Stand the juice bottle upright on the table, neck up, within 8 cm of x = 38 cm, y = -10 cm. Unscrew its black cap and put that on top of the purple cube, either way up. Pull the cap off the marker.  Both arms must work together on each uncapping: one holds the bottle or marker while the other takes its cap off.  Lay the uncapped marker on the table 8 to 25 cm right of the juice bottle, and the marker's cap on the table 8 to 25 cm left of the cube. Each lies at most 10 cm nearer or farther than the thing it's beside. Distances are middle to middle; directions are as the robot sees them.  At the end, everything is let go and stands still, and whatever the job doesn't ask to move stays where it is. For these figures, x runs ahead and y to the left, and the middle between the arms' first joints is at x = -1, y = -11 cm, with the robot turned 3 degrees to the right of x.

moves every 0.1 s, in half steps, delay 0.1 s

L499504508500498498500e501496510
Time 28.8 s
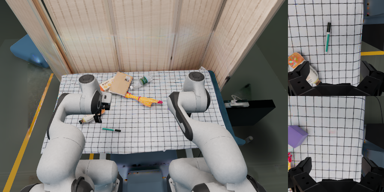C556 R551732375501600501505501400085e554647256 L427734370498600497499497400085e429647254

L497518529501494490500e506484536
L489540558502484480500e508472574
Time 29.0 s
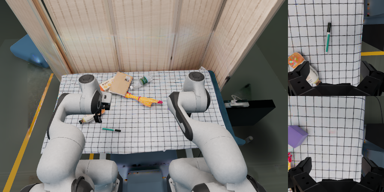C556 R551732375501600501505501400085e554647256 L427735371500600497500497400085e429646256

L471560582503476473500e507462610
L448576595505470473500e499466633
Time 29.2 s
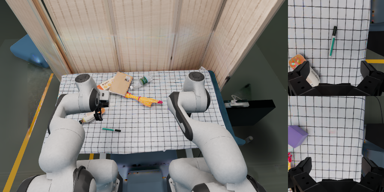C556 R551732375501600501505501400085e554647256 L426740377508600498507498400085e430643263

L427588597507464475500e488476644
L402602590508458479500e475490650
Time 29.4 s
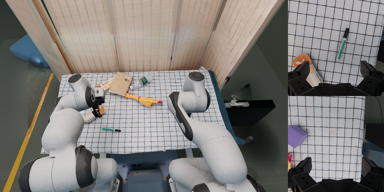C556 R551732375501600501505501400085e554647256 L417751389520598503523498403085e428640281

L383610572508454483500e460504645
L377610548507456489500e454516628
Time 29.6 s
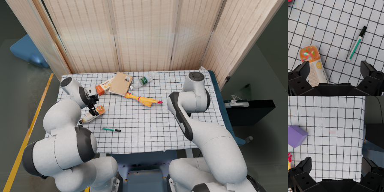C556 R551732375501600501505501400085e554647256 L405763397525596510540499409085e425640296

L384600525506462495500e454522604
L409580511502470500500e461522577
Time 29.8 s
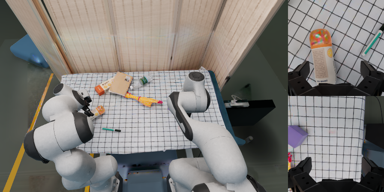C556 R551732375501600501505501400085e554647256 L395771399525596514551499414085e421641305

L446548502502482500500e475516545
L482516502502494500500e490506515
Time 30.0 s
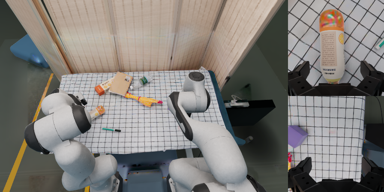C556 R551732375501600501505501400085e554647256 L385780399523596517560500420085e417644313

L500498504
L502498502
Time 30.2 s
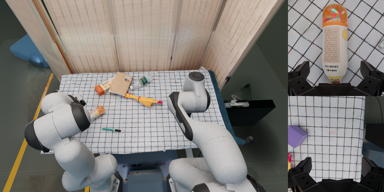C556 R551732375501600501505501400085e554647256 L385780400523596517560500420085e417644313

hold
hold
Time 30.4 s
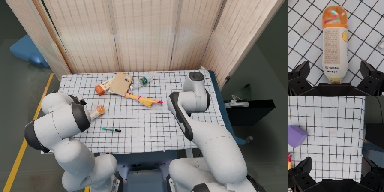C556 R551732375501600501505501400085e554647256 L385780400523596518560500420085e417644313

hold
hold
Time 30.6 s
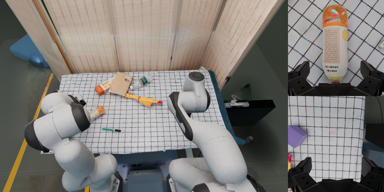C556 R551732375501600501505501400085e554647256 L385780400523596518560500420085e417644313

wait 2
L504516504
L511530507
L514548513
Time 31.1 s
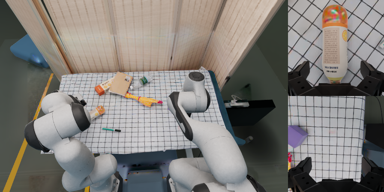C556 R551732375501600501505501400085e554647256 L386783400523596517560500420085e416645316

L514550515
L512550515
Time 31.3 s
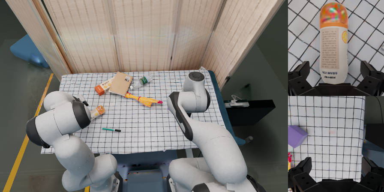C556 R551732375501600501505501400085e554647256 L387787401523596517560500420085e415646319

L512548515
L512544513
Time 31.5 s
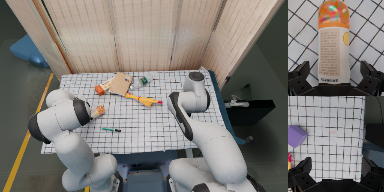C556 R551732375501600501505501400085e554647256 L389793402523596517560500420085e414649324

L510538513
L505528509
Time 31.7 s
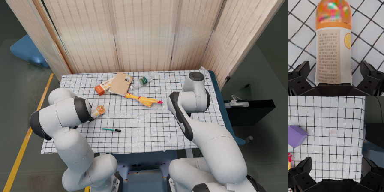C556 R551732375501600501505501400085e554647256 L390796403523596517560500420085e413650327

L503520508
L502510504500500500460
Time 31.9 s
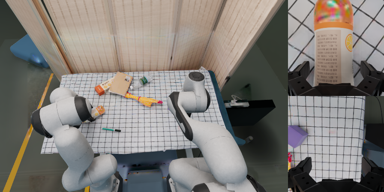C556 R551732375501600501505501400085e554647256 L390799403523596517560500420085e413651329

L500506504500500500460
L500502502500500500460
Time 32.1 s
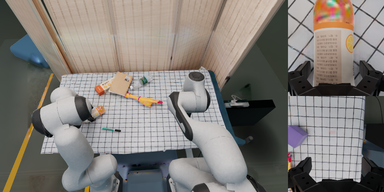C556 R551732375501600501505501400085e554647256 L390800404523596517560500420077e413652330

L498502502500500500460
L500502502500500498460
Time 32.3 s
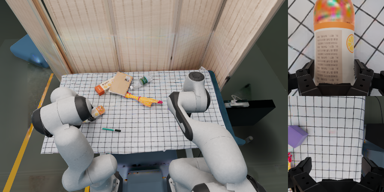C556 R551732375501600501505501400085e554647256 L390800404523596517560500420062e413652330

L500502502500500498460
L500502502500500500460
